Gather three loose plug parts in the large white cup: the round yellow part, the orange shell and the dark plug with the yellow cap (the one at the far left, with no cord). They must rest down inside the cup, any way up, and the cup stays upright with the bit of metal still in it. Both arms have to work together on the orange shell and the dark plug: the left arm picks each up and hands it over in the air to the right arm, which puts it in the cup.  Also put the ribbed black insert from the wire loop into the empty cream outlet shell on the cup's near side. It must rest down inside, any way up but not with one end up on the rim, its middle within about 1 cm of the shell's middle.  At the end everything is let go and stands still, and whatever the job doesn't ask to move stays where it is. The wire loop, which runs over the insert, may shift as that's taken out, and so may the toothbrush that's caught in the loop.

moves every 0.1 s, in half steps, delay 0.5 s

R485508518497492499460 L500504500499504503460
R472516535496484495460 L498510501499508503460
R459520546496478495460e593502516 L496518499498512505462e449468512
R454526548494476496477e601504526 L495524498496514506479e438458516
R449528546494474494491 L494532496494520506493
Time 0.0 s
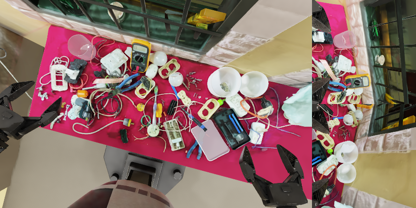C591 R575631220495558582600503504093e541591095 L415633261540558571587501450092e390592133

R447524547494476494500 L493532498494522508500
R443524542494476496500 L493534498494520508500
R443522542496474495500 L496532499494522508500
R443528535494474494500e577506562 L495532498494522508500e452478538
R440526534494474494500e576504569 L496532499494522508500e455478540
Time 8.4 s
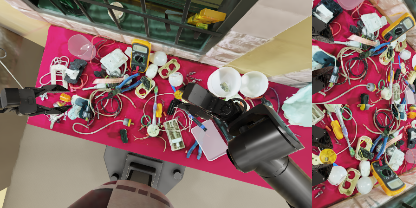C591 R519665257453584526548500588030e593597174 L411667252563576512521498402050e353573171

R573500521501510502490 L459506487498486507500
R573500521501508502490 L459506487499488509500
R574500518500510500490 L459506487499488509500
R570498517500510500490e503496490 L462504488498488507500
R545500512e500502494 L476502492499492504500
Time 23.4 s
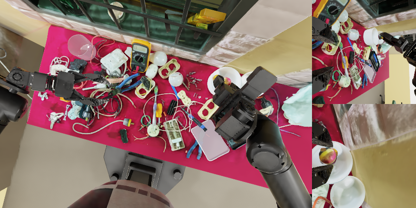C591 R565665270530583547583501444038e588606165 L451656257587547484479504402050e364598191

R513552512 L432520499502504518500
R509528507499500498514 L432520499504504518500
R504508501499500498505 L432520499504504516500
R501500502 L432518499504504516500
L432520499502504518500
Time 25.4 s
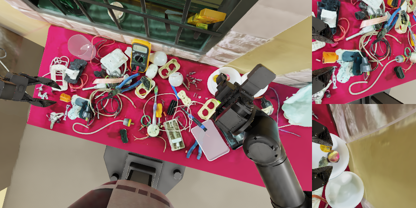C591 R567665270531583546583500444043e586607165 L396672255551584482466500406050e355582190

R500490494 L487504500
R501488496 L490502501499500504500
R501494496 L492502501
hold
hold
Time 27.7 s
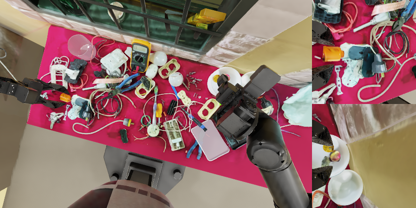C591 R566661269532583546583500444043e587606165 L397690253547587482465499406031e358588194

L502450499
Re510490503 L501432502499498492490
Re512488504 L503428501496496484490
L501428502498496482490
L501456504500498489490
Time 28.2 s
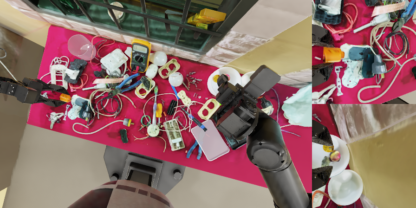C591 R566661269532583546583500444043e587606165 L397687253548586482466500406031e357586193

L522468503498498488490
L547460500496496482490
L536470504500496487490
L543482502498498488490
L560484502496496484490
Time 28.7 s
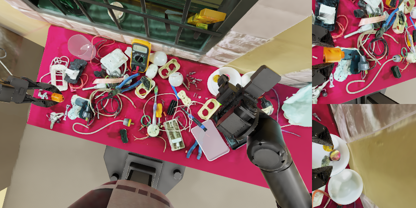C591 R566661269532583546582500443043e588605165 L399671253558579482469501405031e355582190

L571482502498496482490
Re510490505 L571484502498498482490
Re510488505 L571484502496498482490
L573482502496496482490
L573482502498496482490
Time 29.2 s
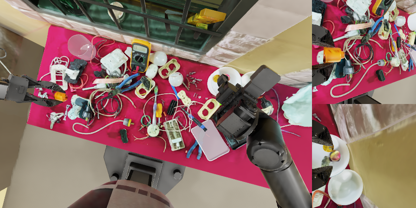C591 R566661269532583546582500443043e589605165 L410665254568572482472502404031e355583189

L573484502498496482490
L572484504496496482490
L571482502496498482490
L571480502498498484490
L573482503498496482490
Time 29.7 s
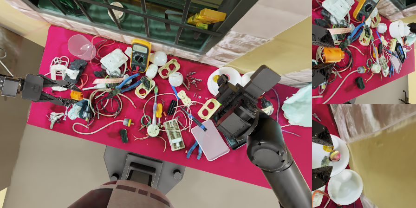C591 R566661269532583546583500444043e590604166 L429661255580558484477504403031e358588190

R482490496499494504514 L573480503498496482490e528540496
R461480493501490510514e516482498 L571482502498496482490
R450472490502486512510e518480496 L572480504498496482490
R447470487500482513500 L573482502496496482490
R445468488500482513500 L573480502498498482490
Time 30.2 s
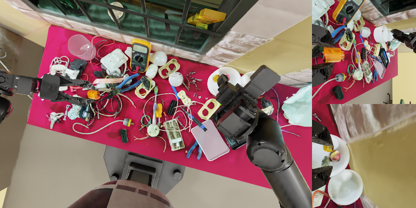C591 R565661269531583546583501444045e591603166 L447657255588545485481504402031e363596190

R448466491502484512500 L573480502498498482490
R445468490503484514500 L572480504496496482490
R445468488503484514500 L572482504496496482490
R447468487502484512500 L571480502498496482490
R445470488500484513500 L571482502498496482490
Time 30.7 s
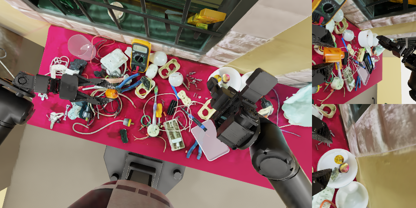C591 R553655266516586549589510455056e593600165 L463653256594532487485504401031e369604189

R445466490503484514500 L571484502496496482490
R448464491503484514500 L572484504496496482490
R447462487500484513500 L567484504498498484490
R447456489503482514500 L563484503498498484490
R462466495503488509500e510486509 L544490503498498488490e539522497
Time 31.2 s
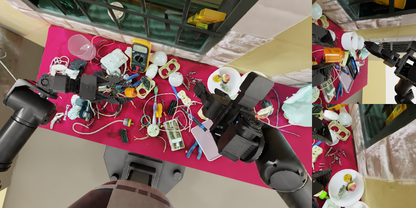C591 R536647262495586551593523471056e595598165 L483648257598515491490502401031e380613190

R473470495503490508500 L536492500497498492490e534518494
R465470491501488510500 L533492503499498492490
R469472492501488508500 L531490504499498492490
R475474496500490506500 L527494503498498494490
R480478499502494506500 L522496501498498494490
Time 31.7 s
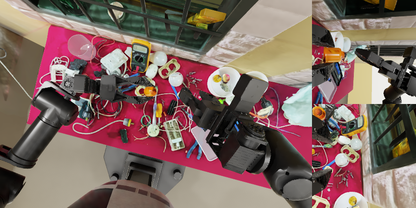C591 R523638259478583550592535484056e596596167 L497644257600503493493501400031e390620190

R485484501501496504500 L520498501
R487488498501496504500 L519498500501500496490
R489490500501496504500 L517494500
R491492499 L515498501499500496490
R494492500 L513498502
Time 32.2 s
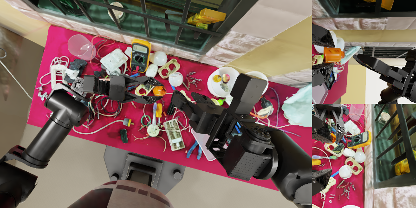C591 R516632257468582548591540491056e597594169 L503642258600497495495500400031e396622189

R494492500501498502500 L513498500499500496490
R493492498 L511496500
R494494500501498502500 L511496500501498497490
R498496501 L507498502
hold
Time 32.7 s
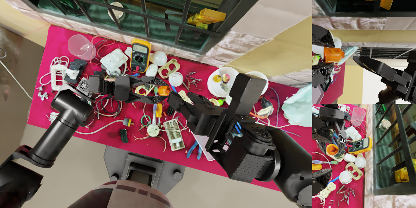C591 R513629256465580548590543494056e597594170 L507642258600494495495499400031e399624190

hold
hold
hold
hold
hold
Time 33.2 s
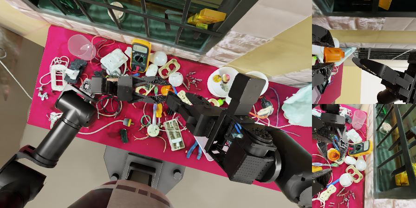C591 R512628256463580547590544496056e596595170 L509641258600493496496500400031e401624190

hold
R493514505
R486528509
R481536507
R482530504
R486524503
R489520504
R494514502
R494512500
R494512502
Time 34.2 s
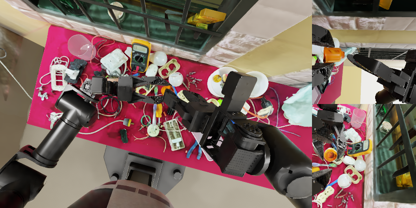C591 R510634258463580548590544496056e594598171 L509641258600493496496500400031e401624190

R494512500
R494512502
R494512502
R494510500
R496506499498498501460
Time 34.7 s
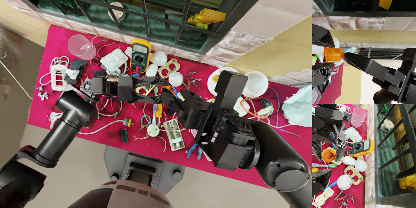C591 R508637259463580548590544496056e592600172 L509641258600493496496500400031e401624190

R496504499498498501460
R499502503500500500460
R500502500502500499470
R500502500500500500470
R500502500500502500470
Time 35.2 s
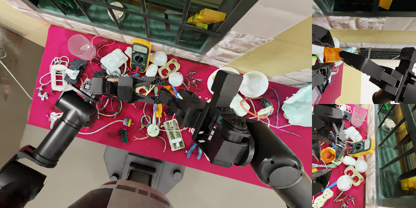C591 R507639259463580547590544496039e591600172 L509641258600493496496500400031e401624190

hold
L500498500500500500524
L500498500500500500524
L500498500500500500521
L500500500500500500509
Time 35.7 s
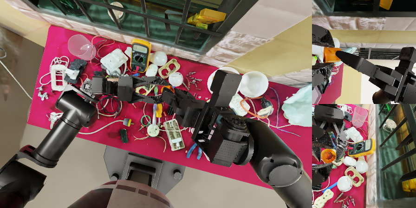C591 R507639259462580547589544496031e591601172 L509642258600493496496500400031e401624190

hold
hold
hold
hold
R521498499498500494490 L477502502499498503500
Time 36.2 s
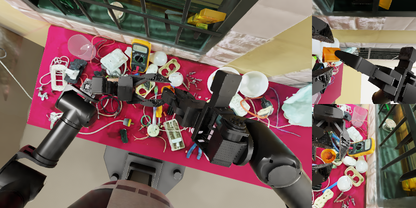C591 R507639259463580547590544496031e592600172 L509641258600493496496500400053e400624189

R544498499497502491490 L454502502
R561502504496506489490 L436500504500494506500
R568506505495506487490 L432494505501492508500
R568514507495506485490 L433486503500494506539
R569518509495506487490 L435480502500494506539
R562522507496506489490 L436470504501492508530
R558524509495506487490 L437462503501492508512
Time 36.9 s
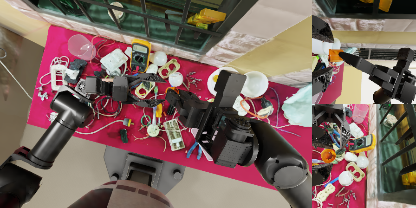C591 R514640259468583546592539493031e594598171 L502641258600495498498499400053e395622187

R539516507497504491490 L458472500500496506500
R534514507497504492490 L460470502500496506500
R537516504497502492490 L452460502500494506500
R544518505497504491490 L442452504503494508500e463464473
R527510505498502494490 L464472500501496504500e480480480
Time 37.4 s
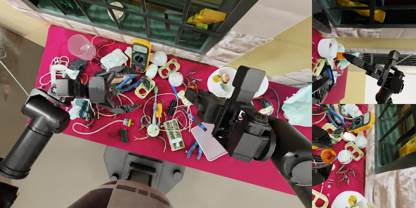C591 R530645260480588543595528487031e597593170 L485634259600500504504499400093e383615182

R529512504498502494490 L465470502501496504500
R538516505497504492490 L452462502498494507500
R543518506497504491490 L446456504501494508500
R549522506496504489490 L454464502502494506500
R560526506495506487490 L460468502502496506500
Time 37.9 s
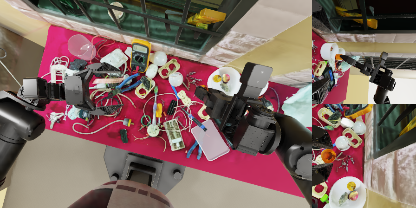C591 R538649261487590541596521484031e598592170 L475625260600505508508499400093e373607176

R564528507493506487490 L477484500
R564528507493506487490 L492494501
R563532509495506487490
R558536509495506485490
R539546509497504491490
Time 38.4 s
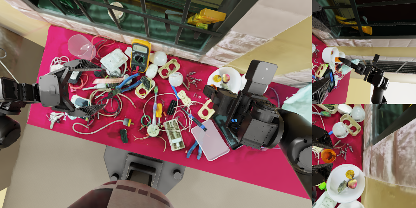C591 R549655262496592538597513480031e599591171 L464616260599509513513499401093e368600172

R526554512
R514562510
R507566508
R500558506
R502550506e479526507
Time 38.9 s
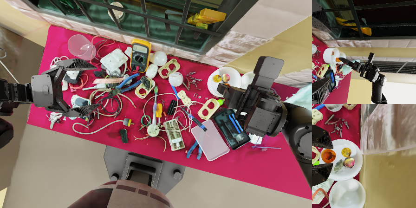C591 R563664264508594534597500475031e598592173 L463615260599510513513500401093e367599171

R501528504498502501514e484518504
R500508500498502501508
R503496503500500500505
R501496504
hold
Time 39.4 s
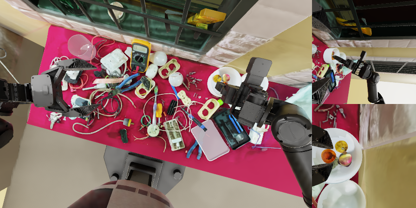C591 R565680267509594533597500475031e595596174 L463615260599510513513500401093e367599171

hold
R499474496
R499452492
R501434491499486498500
R499430490497474499500
